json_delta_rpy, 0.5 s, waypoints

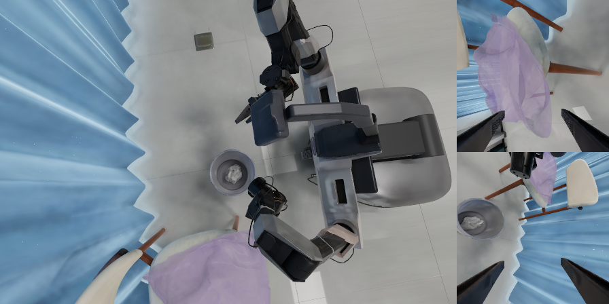R 267 -86 598, 76 37 -54, 51 17 84, 78. L 257 315 473, 36 72 -59, -28 -52 -81, 78. Camera 340 125 1298, -2 -15 -99, -99 10 0

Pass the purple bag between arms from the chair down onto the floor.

{"right": {"position": {"x": 0.1, "y": 0.1, "z": 0.0}}, "left": {"position": {"x": 4.6, "y": 17.4, "z": -6.2}, "rotation": {"roll": -0.1, "pitch": -0.8, "yaw": 0.6}, "grip": 0.84}}
